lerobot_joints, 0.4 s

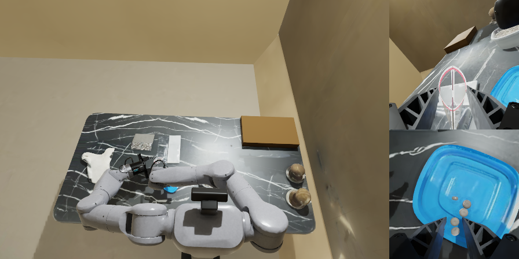R joints -28 -112 -16 -62 148 -12 -76, 299 219 24, 24 -3 -97, -14 -99 0, 20. L joints 69 -26 -30 -64 -34 -59 -28, 411 268 92, 52 -84 -17, -77 -37 -51, 33. Camera -154 38 1305, 54 2 -84, 4 -100 0
{"right_j1.pos": -27.8, "right_j2.pos": -111.7, "right_j3.pos": -16.3, "right_j4.pos": -62.1, "right_j5.pos": 148.1, "right_j6.pos": -11.7, "right_j7.pos": -75.9, "right_grip.pos": 24, "left_j1.pos": 69.2, "left_j2.pos": -26.4, "left_j3.pos": -29.7, "left_j4.pos": -63.6, "left_j5.pos": -33.7, "left_j6.pos": -59.3, "left_j7.pos": -27.8, "left_grip.pos": 40}

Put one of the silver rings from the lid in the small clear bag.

{"right_j1.pos": -27.8, "right_j2.pos": -111.7, "right_j3.pos": -16.3, "right_j4.pos": -62.3, "right_j5.pos": 148.1, "right_j6.pos": -11.8, "right_j7.pos": -75.9, "right_grip.pos": 24, "left_j1.pos": 69.2, "left_j2.pos": -26.4, "left_j3.pos": -29.7, "left_j4.pos": -63.6, "left_j5.pos": -33.7, "left_j6.pos": -59.3, "left_j7.pos": -27.8, "left_grip.pos": 24}
